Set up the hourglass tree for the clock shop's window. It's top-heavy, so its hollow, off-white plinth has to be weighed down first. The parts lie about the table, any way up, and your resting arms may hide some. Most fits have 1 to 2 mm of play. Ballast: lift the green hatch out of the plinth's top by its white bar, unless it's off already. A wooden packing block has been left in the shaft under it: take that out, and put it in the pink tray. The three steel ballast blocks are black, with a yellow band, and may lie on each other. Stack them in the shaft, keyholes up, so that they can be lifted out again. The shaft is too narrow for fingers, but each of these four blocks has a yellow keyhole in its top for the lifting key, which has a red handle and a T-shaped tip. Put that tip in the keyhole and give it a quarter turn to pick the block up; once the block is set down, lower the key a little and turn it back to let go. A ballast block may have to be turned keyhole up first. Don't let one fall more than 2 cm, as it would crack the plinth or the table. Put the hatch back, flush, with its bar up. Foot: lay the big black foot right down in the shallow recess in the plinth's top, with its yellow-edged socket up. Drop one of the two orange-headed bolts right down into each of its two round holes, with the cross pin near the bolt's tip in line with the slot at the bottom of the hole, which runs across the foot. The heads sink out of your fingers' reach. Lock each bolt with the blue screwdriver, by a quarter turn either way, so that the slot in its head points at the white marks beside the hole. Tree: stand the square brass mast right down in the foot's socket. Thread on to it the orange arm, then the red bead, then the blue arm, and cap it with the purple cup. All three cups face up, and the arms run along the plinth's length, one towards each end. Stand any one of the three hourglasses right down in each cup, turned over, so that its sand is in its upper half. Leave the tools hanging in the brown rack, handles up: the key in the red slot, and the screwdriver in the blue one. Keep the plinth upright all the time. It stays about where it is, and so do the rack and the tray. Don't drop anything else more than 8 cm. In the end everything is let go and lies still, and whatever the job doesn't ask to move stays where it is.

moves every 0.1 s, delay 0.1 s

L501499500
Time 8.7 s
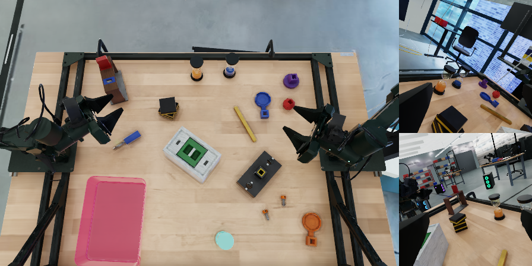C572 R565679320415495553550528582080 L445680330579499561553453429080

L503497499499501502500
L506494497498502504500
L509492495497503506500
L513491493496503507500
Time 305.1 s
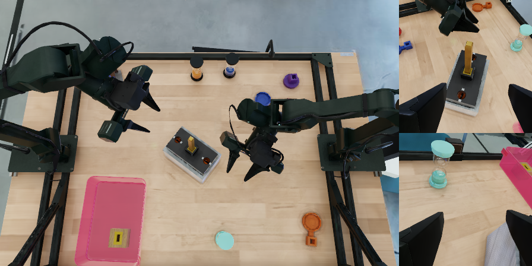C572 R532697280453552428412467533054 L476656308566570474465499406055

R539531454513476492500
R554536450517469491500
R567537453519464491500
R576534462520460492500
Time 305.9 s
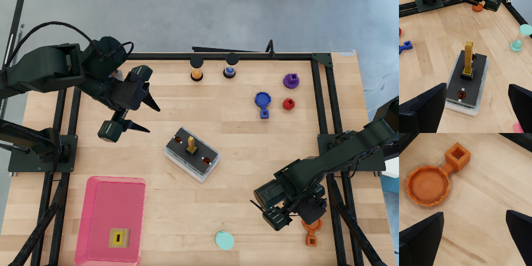C572 R580720255527584453422491438054 L476656308566570474465499406055

R528505503507482498500
R511502503503493499500
hold
hold
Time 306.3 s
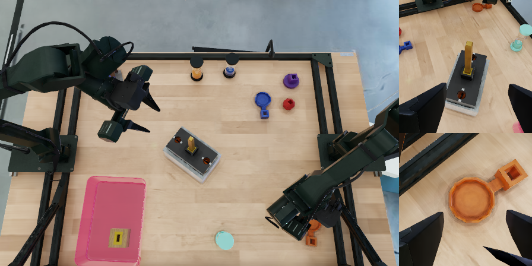C572 R590722256538587468437499422054 L476656308566570474465499406055

hold
hold
R501502499500500500525
R501504498500500500525
R502505498500500500515
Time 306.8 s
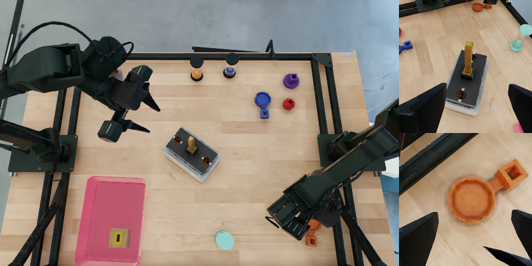C572 R590722256538587468438498422070 L476656308566570474465499406055

R502505499
R502505499
R502505498
R503506498
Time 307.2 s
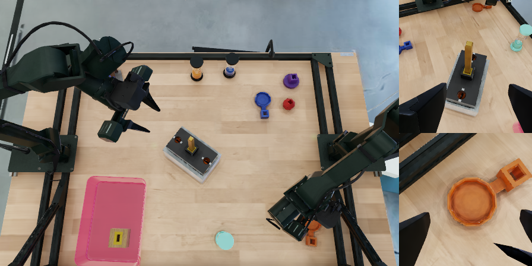C572 R591724256538587468438498422078 L476656308566570474465499406055

R503506498
R504508497
R505511496
R505513496
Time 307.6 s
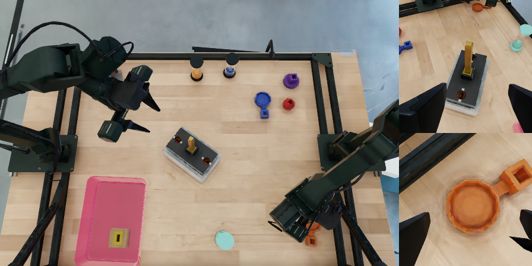C572 R592727255538587468438498422078 L476656308566570474465499406055

R505512496
R503507497
R502505498
R502504498
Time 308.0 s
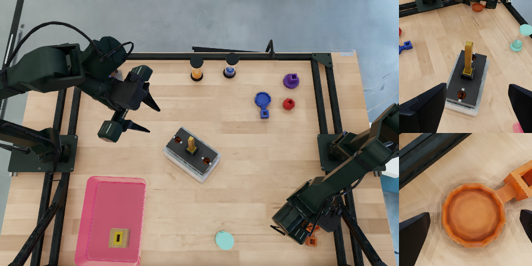C572 R594731253538587468438498422078 L476656308566570474465499406055

R502505498
R502505497
R502503499
hold
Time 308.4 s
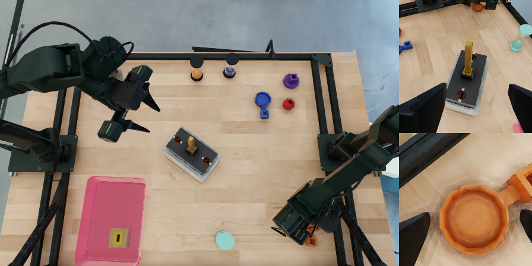C572 R594733253538587468438498422078 L476656308566570474465499406055

R500500500500500499460
R500500499500500500460
R500500500500500500460
R500500500500500500460
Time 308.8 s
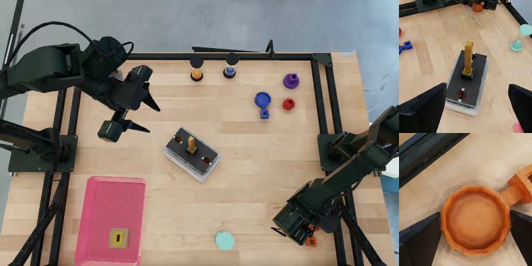C572 R595733252538587468437498422056 L476656308566570474465499406055

R500500500500500500460
R500500500500500500460
R500495500
R501490500
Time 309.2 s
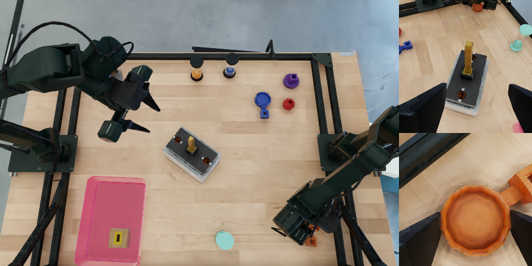C572 R594733252538587468437498422056 L476656308566570474465499406055

R500488500
R500487500
R500487499
R500487499
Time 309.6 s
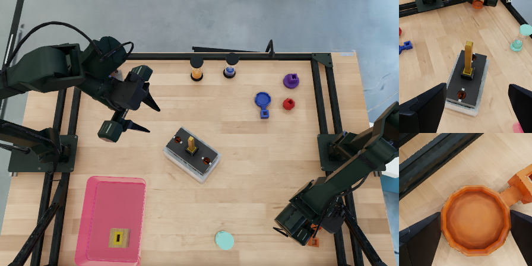C572 R595728252538587468437498422056 L476656308566570474465499406055

R500487500
R500487500
R500493500
R500498500
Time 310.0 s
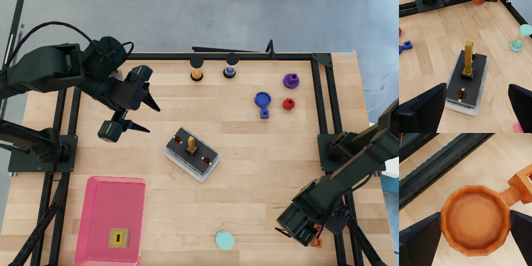C572 R595723252538587468437499422056 L476656308566570474465499406055

hold
hold
hold
R501489500500501500490
R505465503500504502490
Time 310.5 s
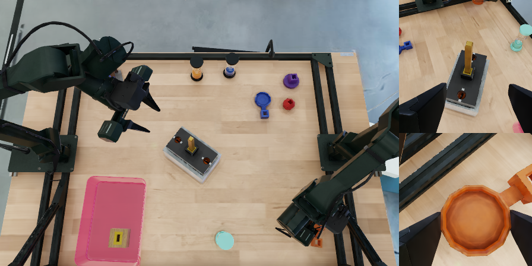C572 R595723252538587467437498422056 L476656308566570474465499406055

R511446508501507503490
R512453509501507503490
R507478505500503501490
R501496501
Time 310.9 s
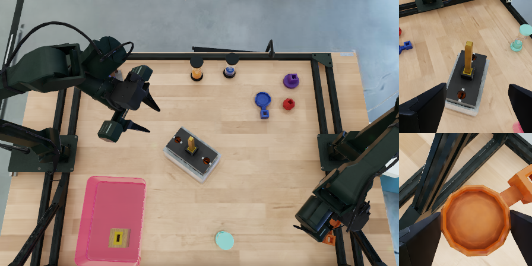C572 R598707255533588466432498427056 L476656308566570474465499406055

hold
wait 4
R497498499500502500490
R489495498501507500490
R476490495502514501490
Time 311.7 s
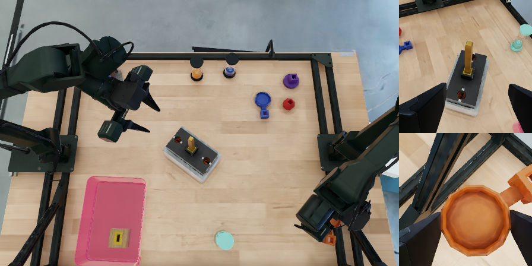C572 R598705255532588465430497428056 L476656308566570474465499406055

R463485495503521502490
R452481496503527502490
R442477499503532502490
R435474505502536501490
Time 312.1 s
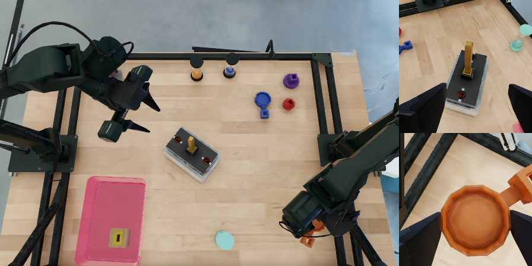C572 R582699253518590460412497453056 L476656308566570474465499406055

R429471512501540502490
R427469519501542502490
R426468526500544502490
R429467534498545501490
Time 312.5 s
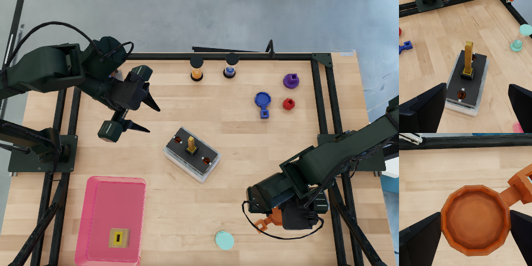C572 R554688257493591459400496507056 L476656308566570474465499406055

R433468541497544502490
R438469546497542503490
R446471548496540503490
R455474548495536503490
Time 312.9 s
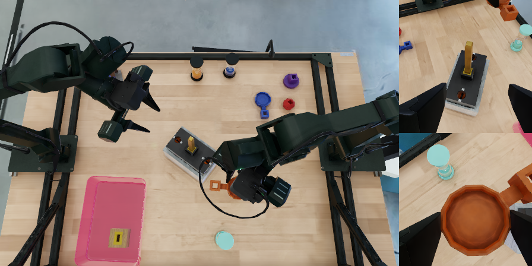C572 R530677270470589466418494557056 L476656308566570474465499406055

R464476544495531503490
R472481538496525503490
R481486529497518502490
R489492518498511501490
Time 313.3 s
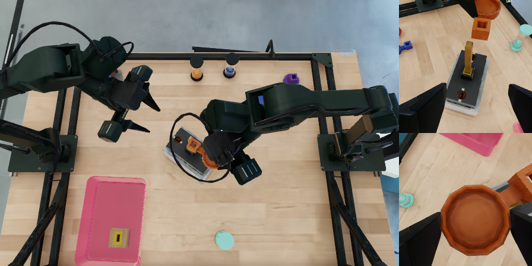C572 R514668287454586478451497587056 L476656308566570474465499406055

R496496507499505501490
hold
hold
hold
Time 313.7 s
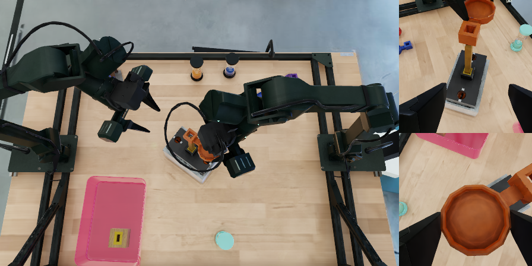C572 R511666292451585481460498591056 L476656308566570474465499406055

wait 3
R500503500
R499506501
R499506500501500500490
R500505500
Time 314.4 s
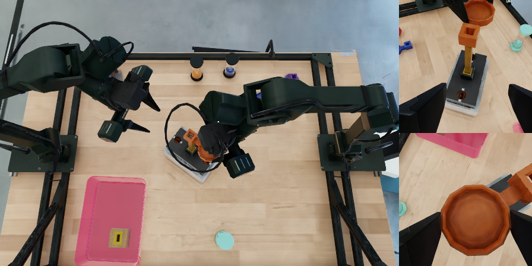C572 R511667292451585481460498591056 L476656308566570474465499406055

R500504500
R500504500
R500503500
R500503500
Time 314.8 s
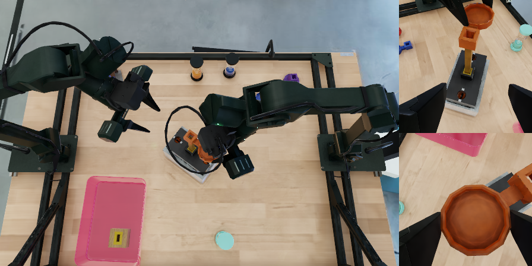C572 R511669292451586482460497591056 L476656308566570474465499406055

R500503500
R500503500
R500504500
R500504500
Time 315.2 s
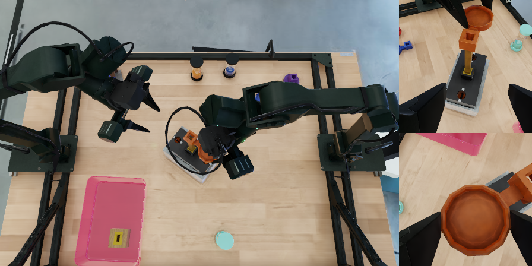C572 R511670292451585482460497591056 L476656308566570474465499406055

R500506500
R500510500
R499513500
R499513500
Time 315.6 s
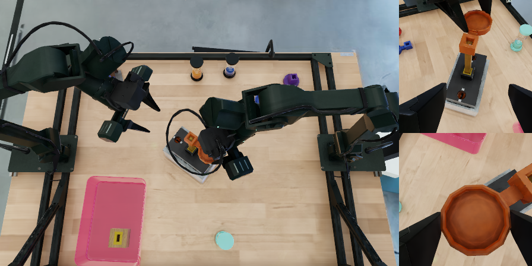C572 R511674292451586482460497591056 L476656308566570474465499406055

R500512501
R500512501
R500512500
R499513499
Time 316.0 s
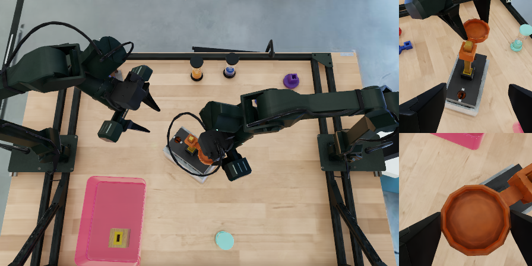C572 R511678292451586482460497592056 L476656308566570474465499406055

R499513500
R500512500
R500508500
R500507500
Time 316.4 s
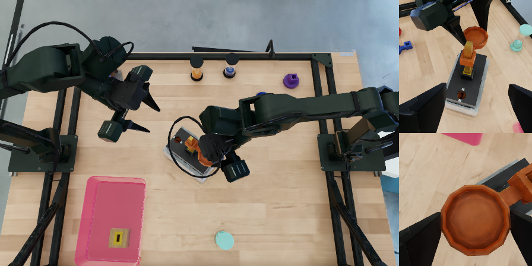C572 R511683292451586482460497592056 L476656308566570474465499406055

R500508500
R500508500
R499507500
R499507500
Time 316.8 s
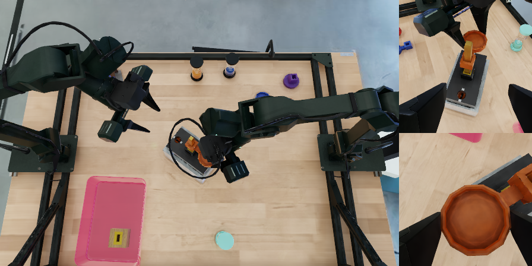C572 R511687292451586482460497592056 L476656308566570474465499406055

R500507500
R500505500
R500505500
R500505500
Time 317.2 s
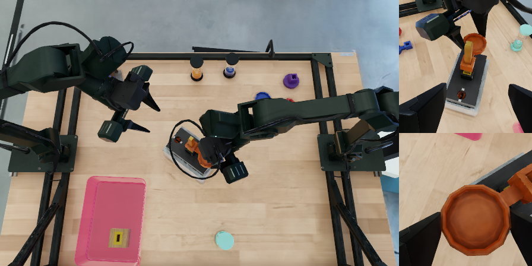C572 R511689292451585482460497592056 L476656308566570474465499406055

R500506500
R499505500
R499504500
R500504500
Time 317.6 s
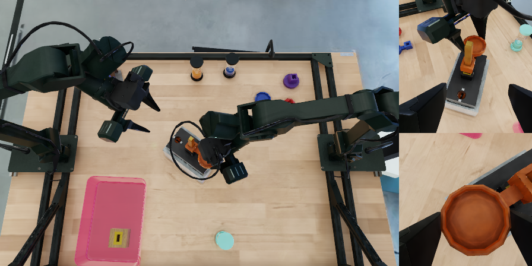C572 R511691292451585482460497592056 L476656308566570474465499406055

R500504500
R500504500
R500504500
R500504500
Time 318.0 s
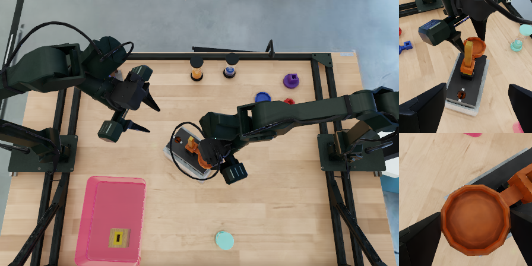C572 R511692292451585482460497592056 L476656308566570474465499406055

R500502500
R500503500
R499503500
R499503500
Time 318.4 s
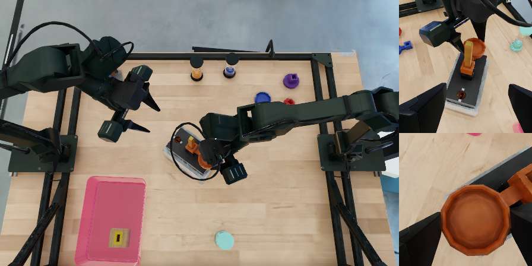C572 R511693292451585482460497592056 L476656308566570474465499406055

R500503500
R500503500
R500503500
R500502500
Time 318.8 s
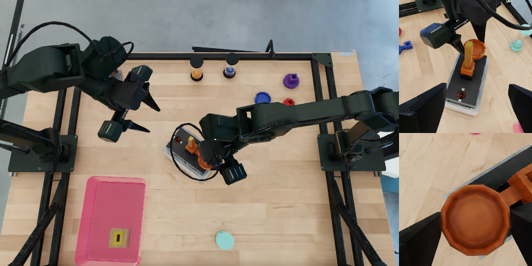C572 R511694292451585482460497592056 L476656308566570474465499406055

R500503500
R500502500
hold
hold
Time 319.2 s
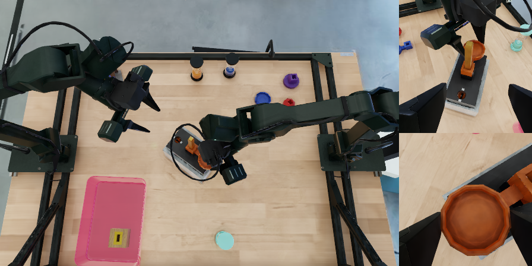C572 R511695292451585482460497592056 L476656308566570474465499406055

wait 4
R500500501500500501514
R500500501500500500512
R500501500500500500511
hold
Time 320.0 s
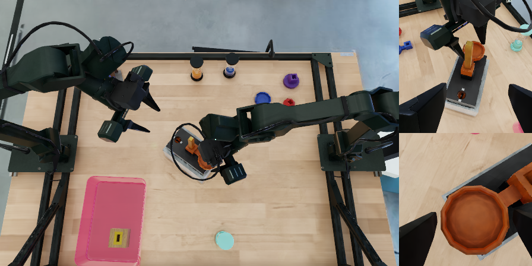C572 R511695292451585482460497592066 L476656308566570474465499406055

hold
hold
R503496501
R505493502
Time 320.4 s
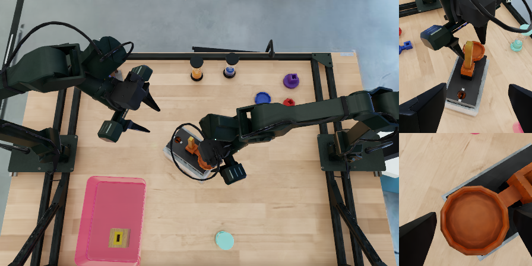C572 R510695292451585482460497592067 L476656308566570474465499406055

R506490502
R505489502
R506489502
R506488502
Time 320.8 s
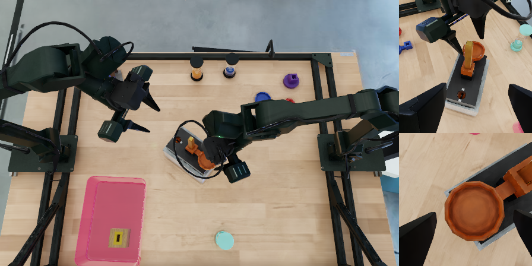C572 R513692293451585482460497592067 L476656308566570474465499406055

R506487502
R507488502
R504493501
R501497500
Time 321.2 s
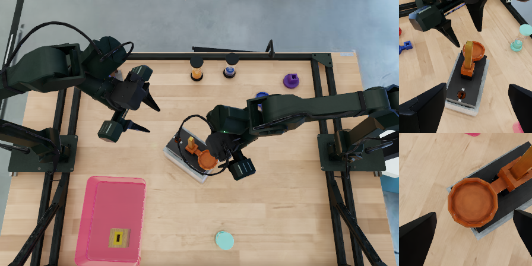C572 R515687294451585482460497592067 L476656308566570474465499406055

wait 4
R500500502
R502503510501500499500
R505507522501501498500
R510511532501502498500
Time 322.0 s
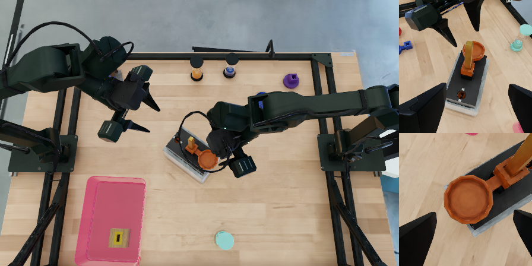C572 R516687295451585482460496592067 L476656308566570474465499406055

R515514541501503497500
R519516547501503497500
R524518551501504497500
R531520553500504497500
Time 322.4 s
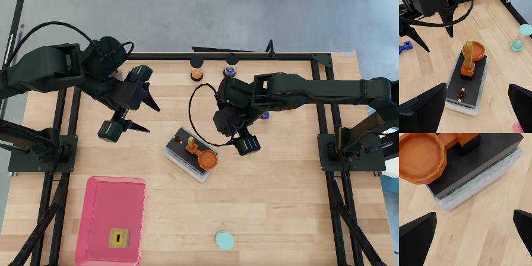C572 R522693314454588485464497593067 L476656308566570474465499406055

R538521553499504498500
R543522552499505499500
R548522548499506499500
R552522542498506500500
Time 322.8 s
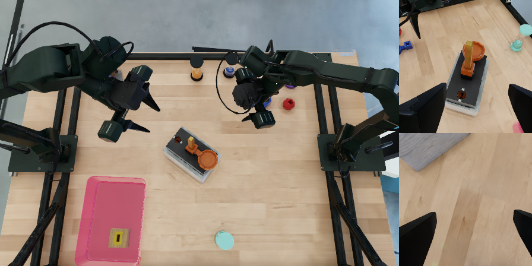C572 R535700332455588487469498595067 L476656308566570474465499406055

R554521535497506501500
R554519528497507502500
R553518522498507503500
R551518515499507504500
